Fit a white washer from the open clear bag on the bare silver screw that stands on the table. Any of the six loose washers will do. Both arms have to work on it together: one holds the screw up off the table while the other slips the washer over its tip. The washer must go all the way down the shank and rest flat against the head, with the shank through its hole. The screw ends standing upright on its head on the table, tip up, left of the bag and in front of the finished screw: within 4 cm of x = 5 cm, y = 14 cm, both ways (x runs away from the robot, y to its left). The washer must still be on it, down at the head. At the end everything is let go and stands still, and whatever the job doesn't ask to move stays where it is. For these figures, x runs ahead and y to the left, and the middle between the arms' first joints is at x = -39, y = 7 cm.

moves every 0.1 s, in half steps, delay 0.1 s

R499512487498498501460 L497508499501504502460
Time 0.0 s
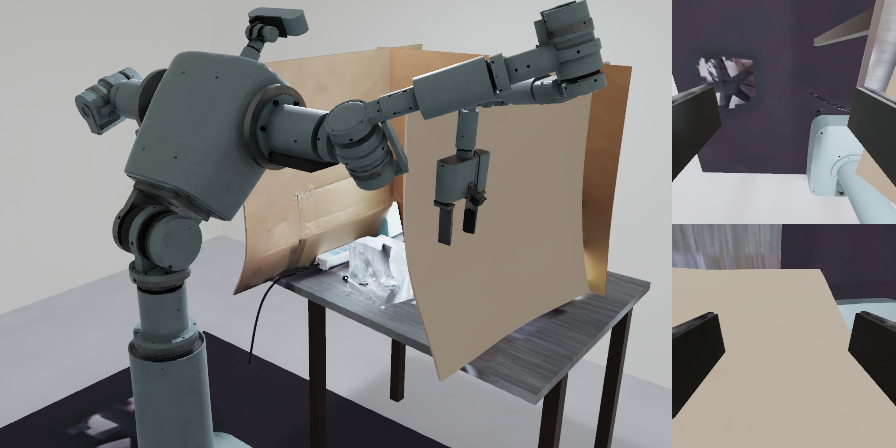C520 R565645617497600502433500426087e596544536 L429683775501600501577499436088e383662727

R494526473495496503460 L495514503502506503460
R487558441487492505474 L487532501503514505464
R484582415483486507493 L478548498506520506483
R475604395481480511500 L471564493506526506493
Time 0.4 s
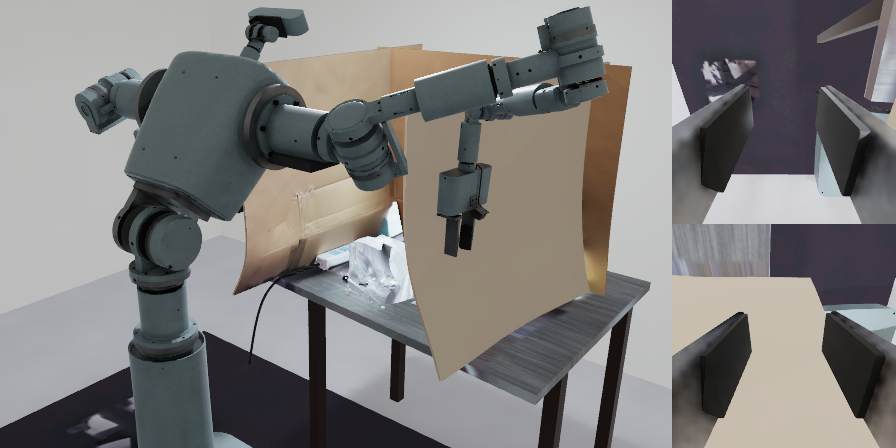C520 R564656606494600494436492423047e597548534 L426690774499600503571503429039e376664725

R465616386480476514500 L468572493506530506500
R456620389484470516500 L466574489506530506500
R451618397489466518500e514532513 L466576485505528504500
R445610412496460518500e515530522 L468576479503528501500e428514458
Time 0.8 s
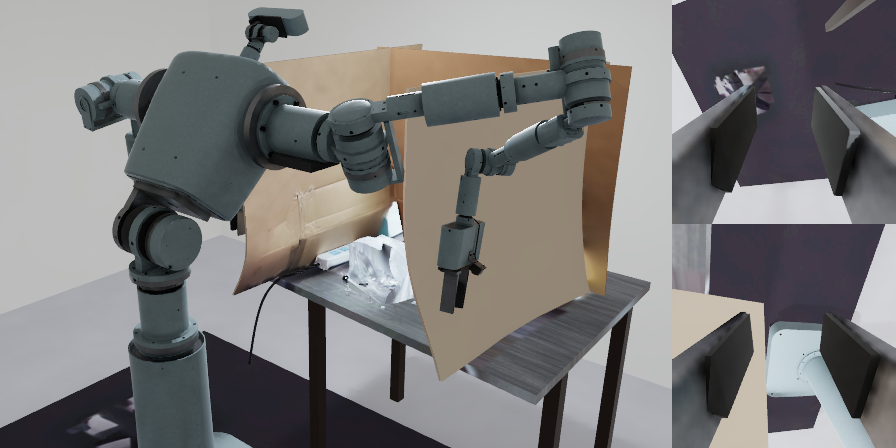C520 R557681584487598482455478413046e599557533 L420705772497600508554508416037e361668719

R442602422501456518500 L467576475503530498500e426512455
R436590440508454518500 L471574468502530495500
R432582453515450519500 L470574464501528493500
R431568472523450519500 L472572458501526490500
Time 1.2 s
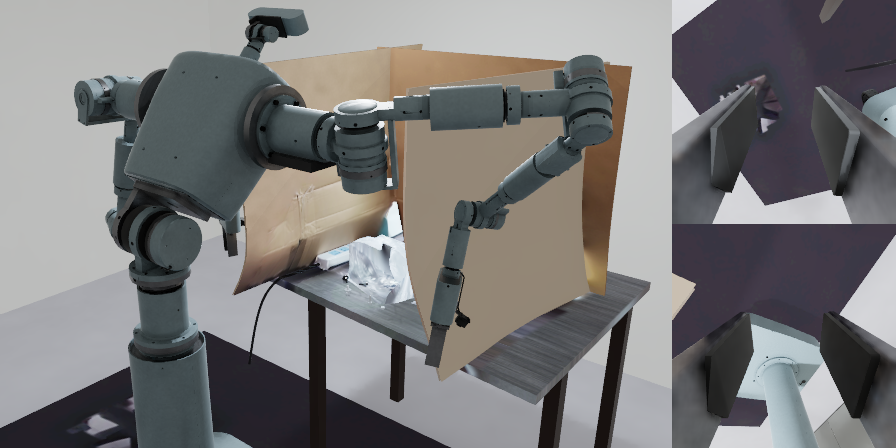C520 R545701572481597484490482402046e602565537 L414720766504599510534508406037e344670709

R431558484526452517500 L472570451499526487500
R435548498532452516500 L476564445496524484500
R433542508535452517500 L477560439495520482500
R436532518538456515500 L482554432495518480500e433482426
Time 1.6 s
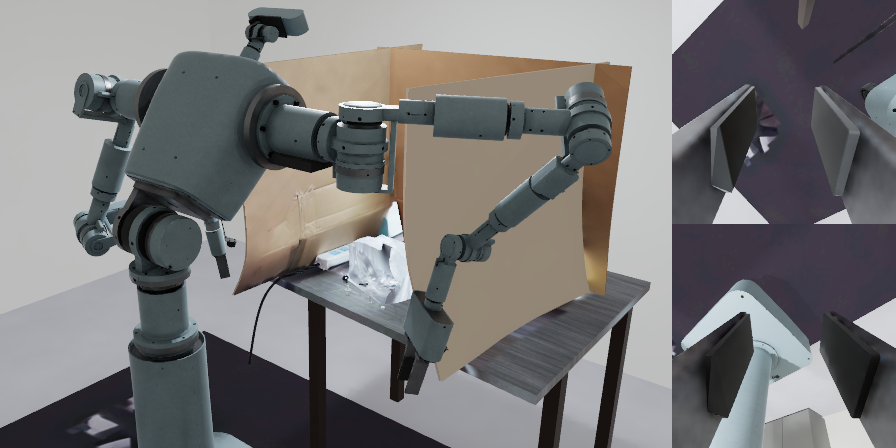C520 R534711572474597496523503403046e603572539 L411732757517598508519504402037e329668698

R438526524542456513500 L484550427494516478500e436478424
R441520534543458510500 L490544421493512476500
R442516540544460509500 L493538419495510475500
R442512547546462508500 L497532414495508475500
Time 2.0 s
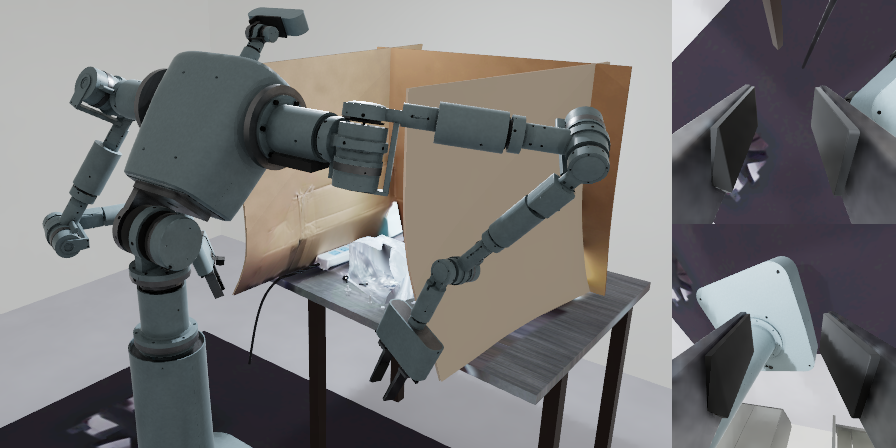C520 R521717578464592517551534421046e603580538 L409741742535594502509499400037e316663682

R444508550548464507500 L499526409493504476500
R446502556549466505500 L505520407494502473500
R448500559549466502500 L508516406494500473500
R446498567551468501500 L511508406495498475500
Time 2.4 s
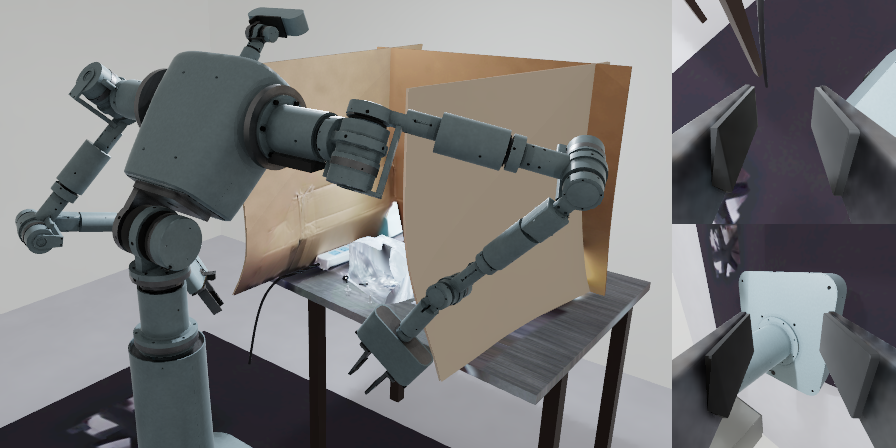C520 R509718591452578539568562460046e600593533 L411745721556583499505495400037e305654666

R448496571552472498500 L517504405496496477500
R448492575550476495500 L522498405498494476500
R450490579551478492500 L526492405498492476500
R451486588550480488500 L531486409499490478500
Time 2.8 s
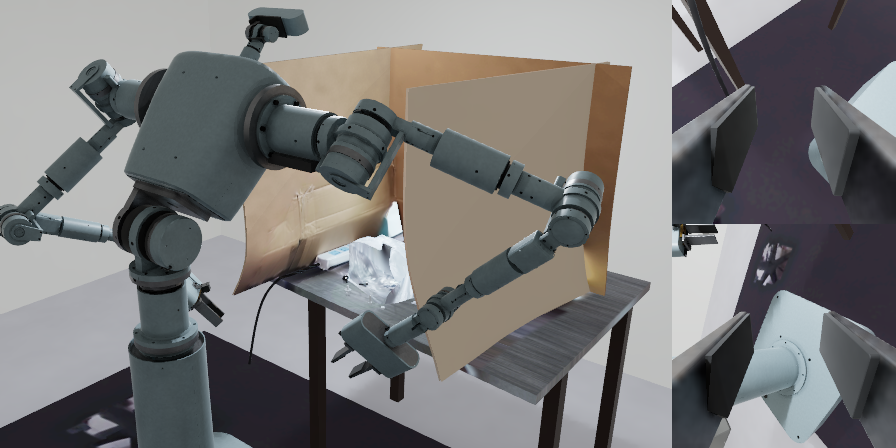C520 R501717606447564555575566495046e594605527 L415744705569573501508494400037e300647655

R454488593550484483500 L537482412501490477500
R455484599547488478500 L543478418502488476500
R459482602545494474500 L545474421503488477500
R463478609542502469500 L553468431504488479500
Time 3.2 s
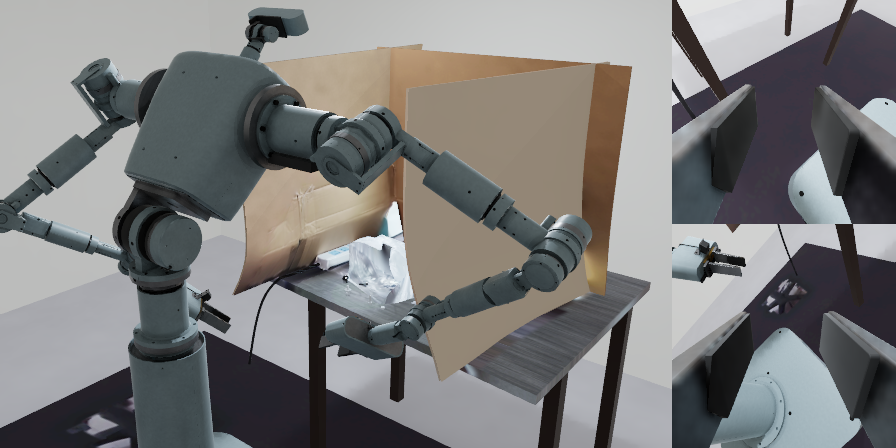C520 R493716628450549571585546528046e580626520 L425738687581557511517495402037e297642648

R467480608537508463500 L558464440506486478500
R476478608527518462500 L564458455508486477500
R486478609520526459500 L568458462509488479500
R501476603511534462500 L572456477510486478500e533534497
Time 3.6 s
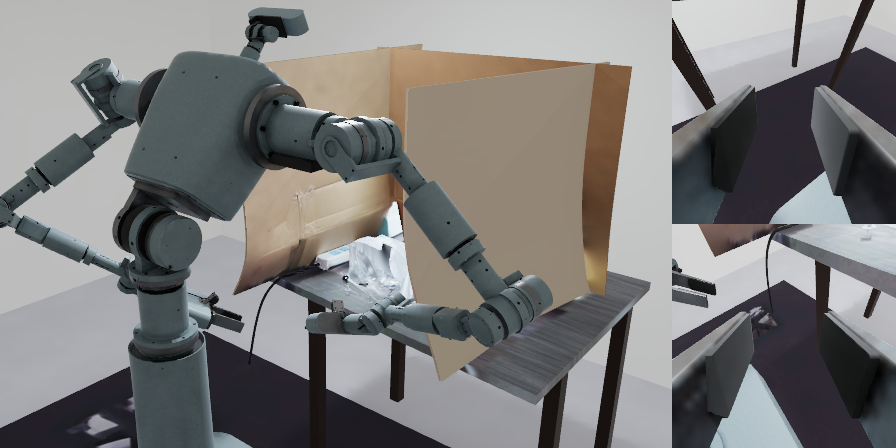C520 R489714651473546585596510525046e553648515 L437729678587543524528497404037e299644649

R512476599504540466500 L574454488510486478500e543536494
R528476590494546473500e282574525 L574454501510488478500
R542476582489552481500e278556550 L576454512510488478500
R558476570485556494500 L576454521510488478500
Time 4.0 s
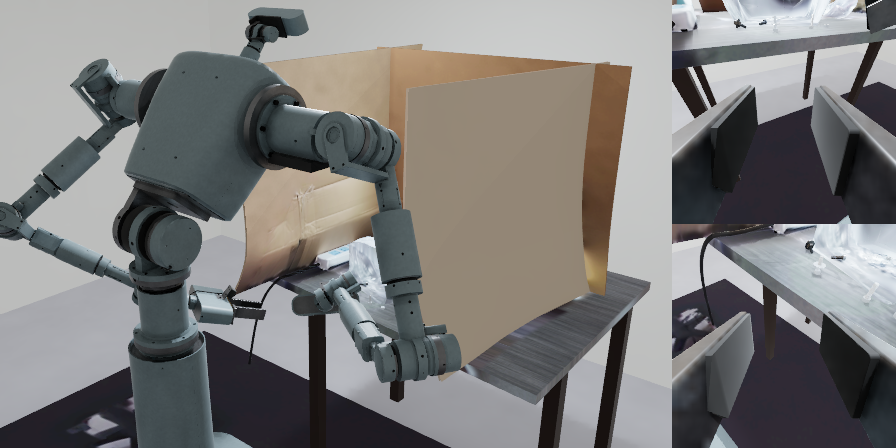C520 R494711667508550586599489497046e518663518 L450720678589528535536500407037e306650649

R566476564485556506500 L576454528510490478500
R570478550489550513500 L569458532510492478500
R568482539490546519500e441516598 L563462533511492480500
R560486528495536519500e479514581 L551472529509494483500e550530511
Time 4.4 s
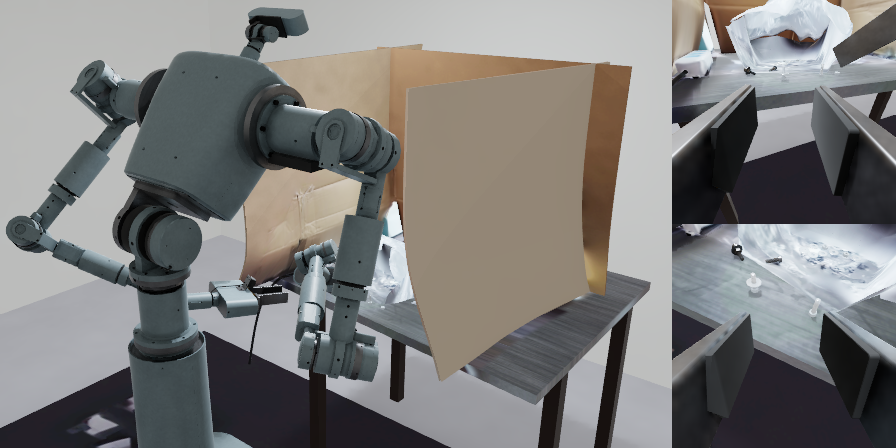C520 R508708678536561571592492461046e488668534 L464710684589510544544500410037e317659652

R550480527499526514500 L542478525506496487500
R535488513497518511500 L526488517505498493500
R522490510499512507500 L518492511502498495500
R510492506502506503500e509504511 L509498504
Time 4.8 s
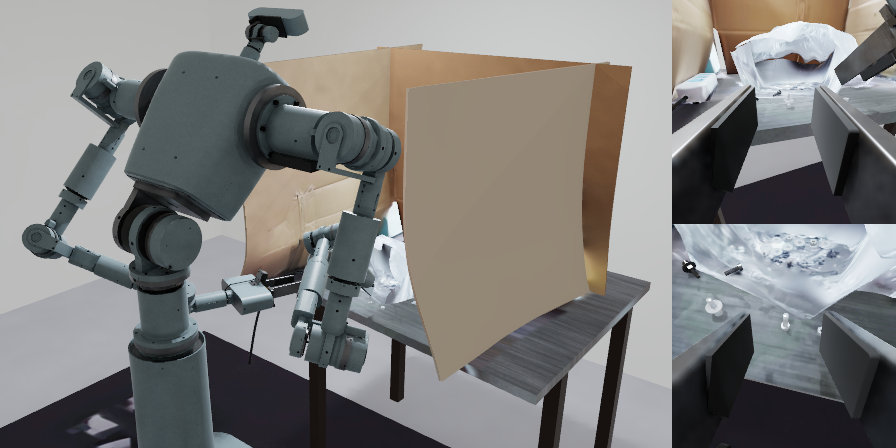C520 R517706682541567562584499445046e484670546 L472706689588501548548500412037e324663653

R505494502e513504502 L505502502
R504494502
R504494502
R503496501
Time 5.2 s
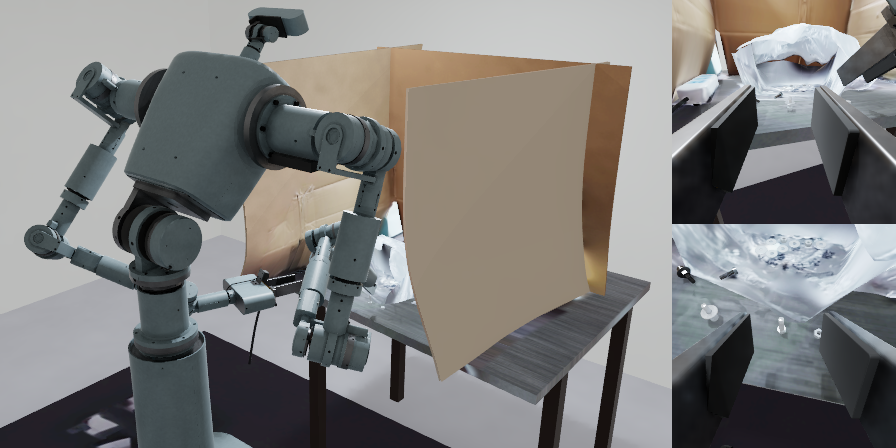C520 R518706682542567562583500444046e485670547 L472706689588500548548500412037e325664653

R503496501
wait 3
R501502506500498500500e491498505
R507508524498494501500e469494518
R512514537498492501500e444488532
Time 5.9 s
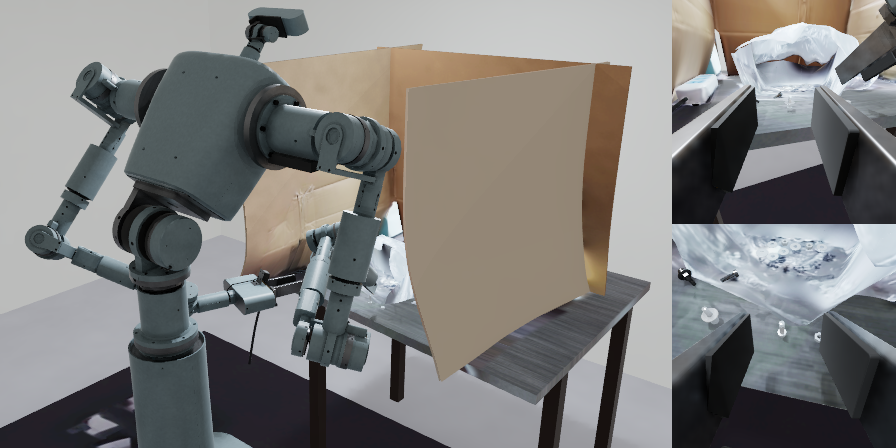C520 R518706684540567562584499446046e482670549 L472706689588500548548500412037e326664654

R520516539501492502500e436482537
R524518530501494502500e441482534
R519514517e461486524
R507508505e483494510
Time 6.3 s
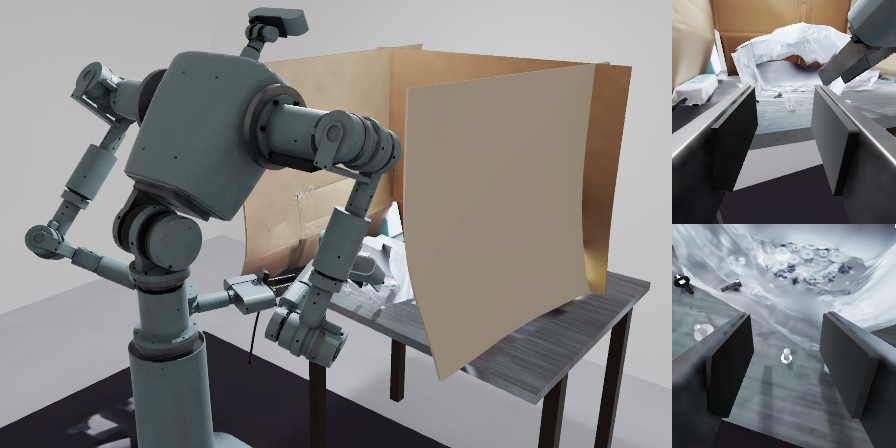C520 R523709691537567564587500450046e473667555 L472706689588500548548500412037e326664654

hold
hold
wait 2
R501502502500500500495
R499506503500500500495
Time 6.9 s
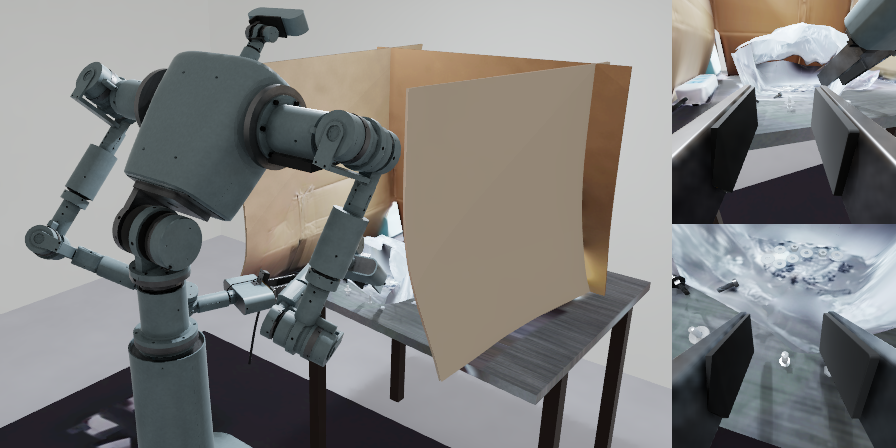C520 R523710691537567564587500450044e472667556 L472706689588500548548500412037e326664654

R500512504500500500493e528512496
R499518503500500500493e537514493
R501520502499498498493
R500520500500500500493
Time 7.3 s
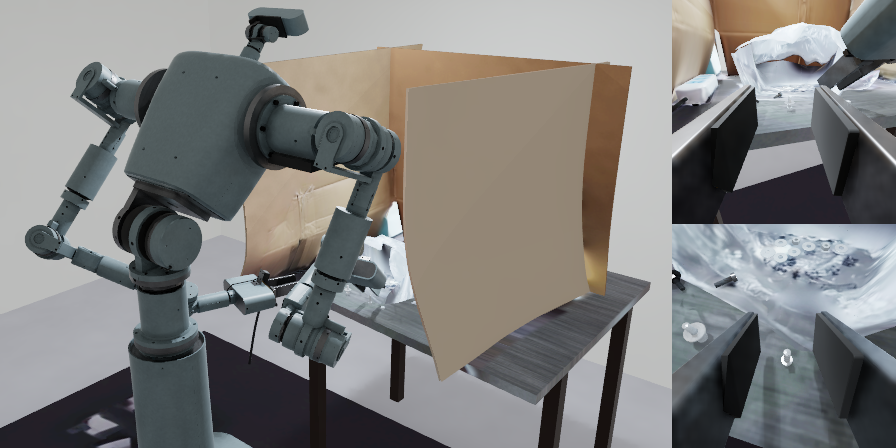C520 R522713692537567564587500450035e475668555 L472706689588500548548500412037e326664654

R500514500500500500494
R500510500e523508496
R500506500500500500493e523508496
R501500502502500499495
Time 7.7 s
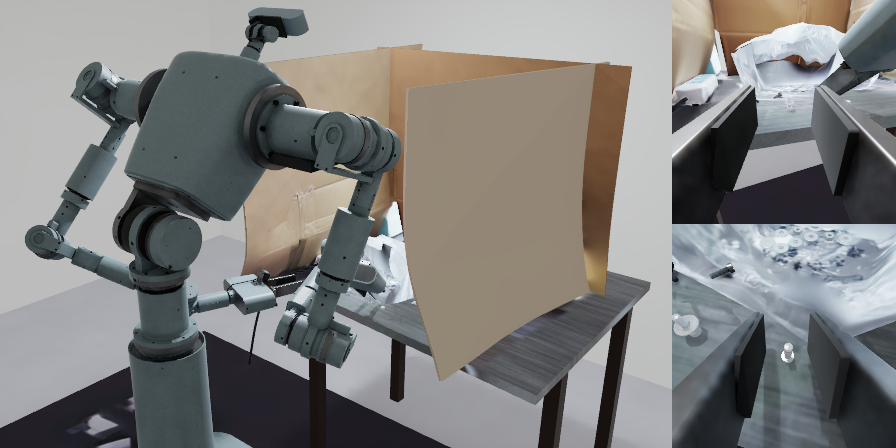C520 R523715692537567564587500450025e478669555 L472706689588500548548500412037e326664654

R501500502500500500493
R500500500500500500493
R500500500500500500493
R500502500500500500493
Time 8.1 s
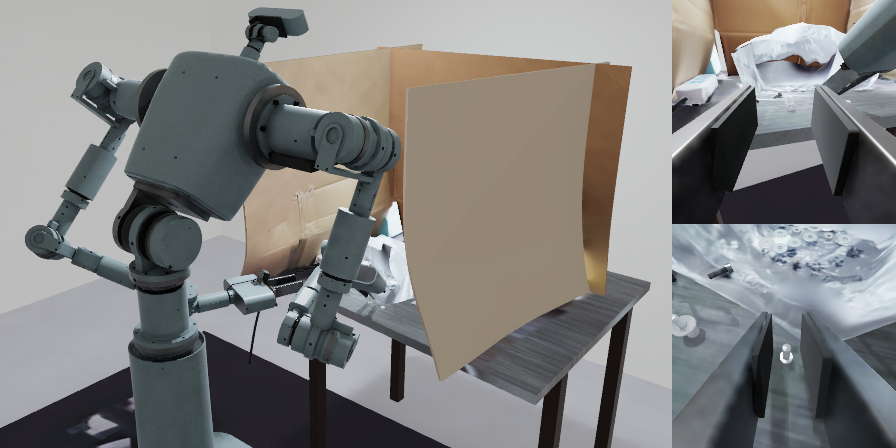C520 R523715692537567564587500450017e479669555 L472706689588500548548500412037e326664654

R500500500500500500494
R500500500500500500495
R500500500500500500495
R500500500500500500495
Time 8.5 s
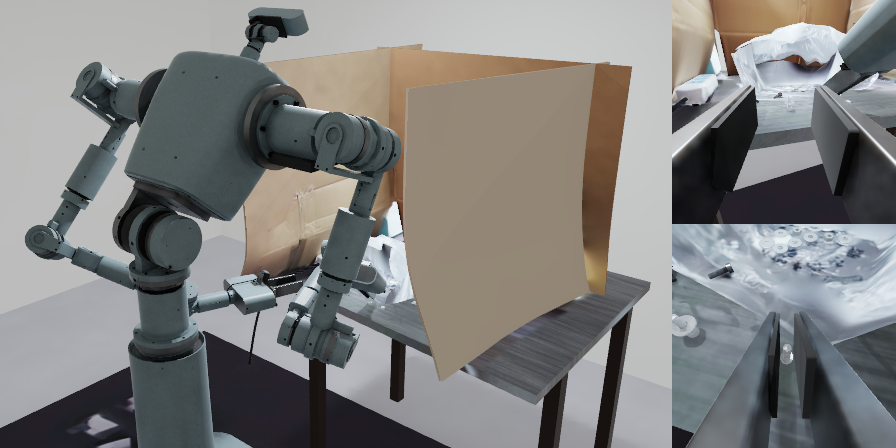C520 R523715692537567565587500450005e479669555 L472706689588500548548500412037e326664654

R500500500500500500495
hold
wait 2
R500500500500500500507
hold
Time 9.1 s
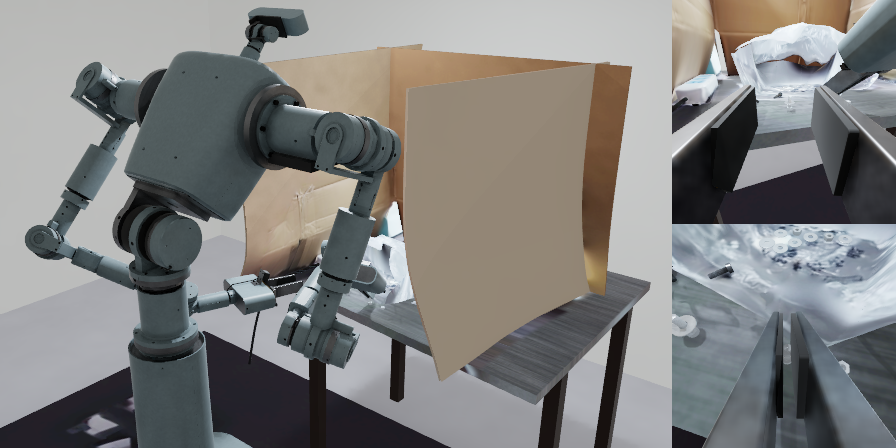C520 R523715692537567565587500450004e479669555 L472706689588500548548500412037e326664654

hold
hold
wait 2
R500490500
R500480500
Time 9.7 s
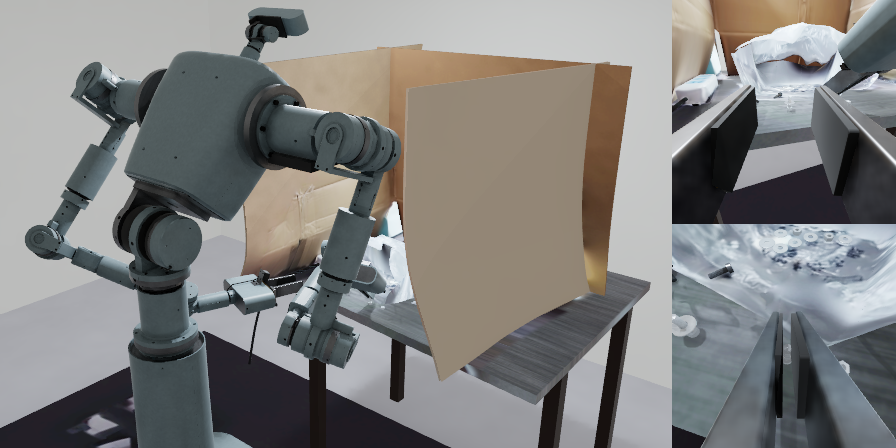C520 R523715692537567564587500450004e479669555 L472706689588500548548500412037e326664654

R497460502500498500500 L505500502
R494440506500496500500 L513500506
R478440517502484499500e546514508 L529500515
R462450526502474499500e569520509 L542500522
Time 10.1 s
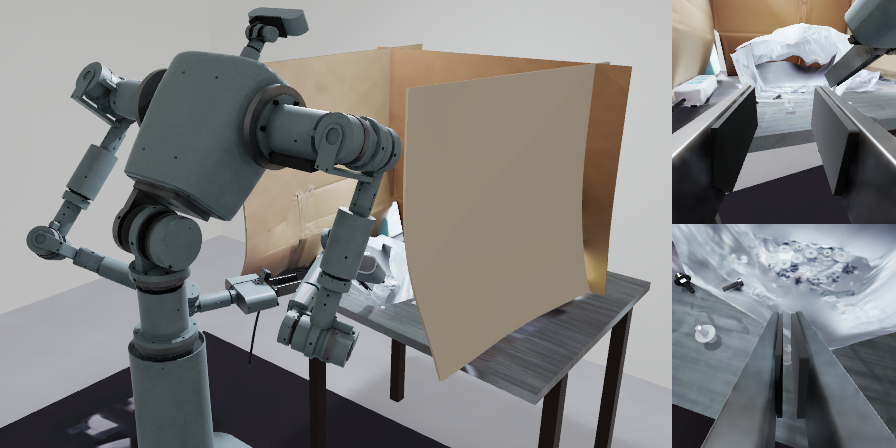C520 R519706693533568566589500455004e482670556 L475706690588500547547499412037e329665654

R459464530499470498500 L554498527
R454470533500470500500 L561500530
R454476533502472499500 L563500533
R455478530502476499500 L560498533
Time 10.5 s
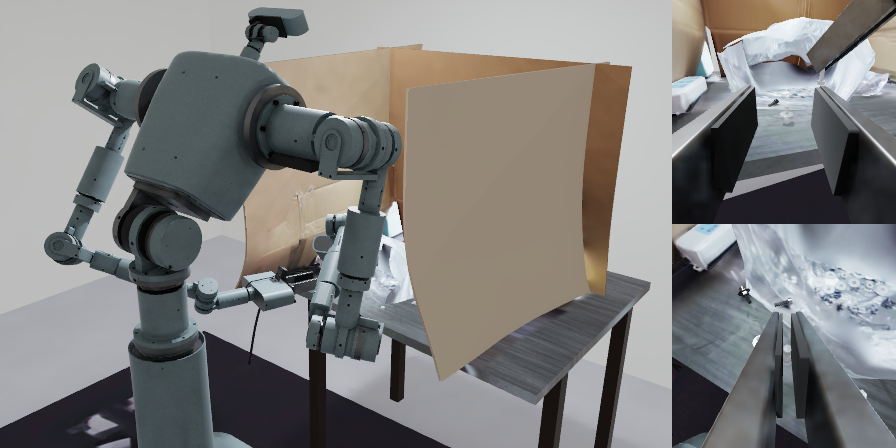C520 R510699700518567572597500476004e492673560 L487706696588500547547499412037e338669655

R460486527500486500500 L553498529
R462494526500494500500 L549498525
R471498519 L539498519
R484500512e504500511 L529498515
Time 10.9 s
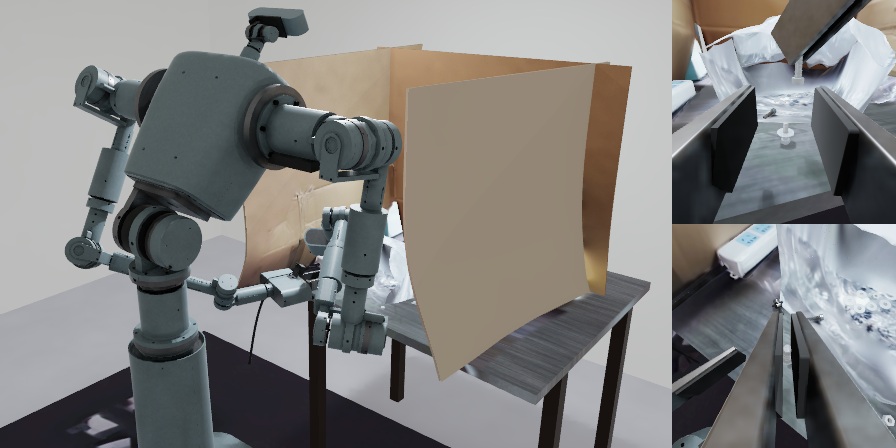C520 R502697704513567573598500483004e495673564 L497706701588500548548499412037e347671656

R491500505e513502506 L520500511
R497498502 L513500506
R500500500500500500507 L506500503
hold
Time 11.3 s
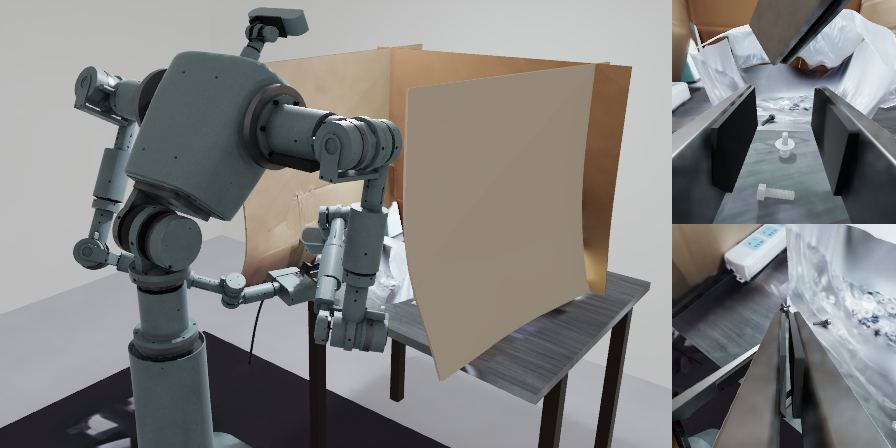C520 R501696705513567573598500483000e495673565 L500706702588500548548499412037e350672657

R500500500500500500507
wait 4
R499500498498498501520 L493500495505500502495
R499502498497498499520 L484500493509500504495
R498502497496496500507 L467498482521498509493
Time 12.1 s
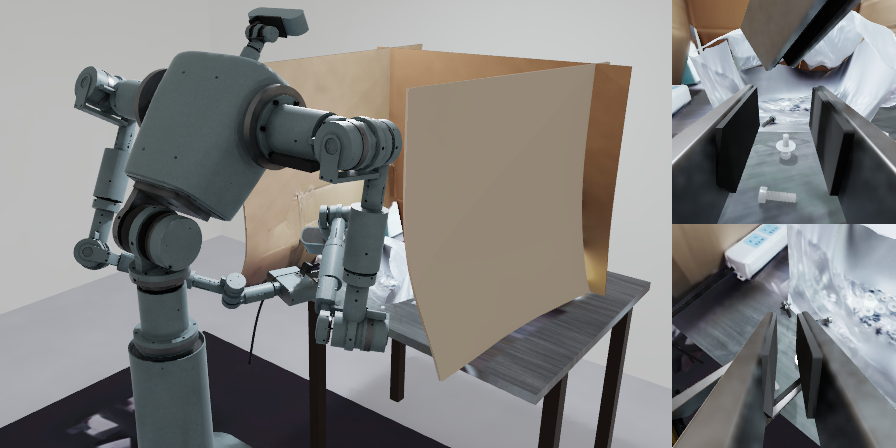C520 R501697705513567573599500483016e496673565 L500706702588499548548502412033e349672657

R494504494491494500500 L453496474530498513493
R494504494488492500500 L452500468543498519500
R494504494489490501500e532502523 L453500469557496523500
R493504492489490501500e533502522 L460500470561496527500
